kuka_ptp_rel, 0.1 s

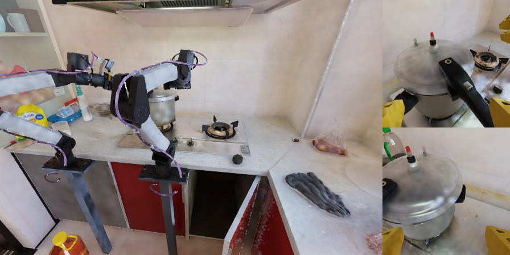R joints -20 59 62 -36 -41 -21, 312 -225 322, 82 41 -41, 43 -90 -3, 74. L joints -31 50 52 -16 12 2, 258 38 339, 71 -66 -25, -68 -74 2, 78. Camera -529 -425 542, 87 12 -48, 14 -99 0

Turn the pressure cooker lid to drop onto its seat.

R: PTP_REL {A1 -4.68, A2 1.97, A3 -0.58, A4 -0.96, A5 -6.85, A6 -4.66}
R: GRIP(74.6)
L: PTP_REL {A1 -5.11, A2 7.10, A3 6.34, A4 -3.22, A5 -10.73, A6 -4.19}
L: GRIP(78.7)
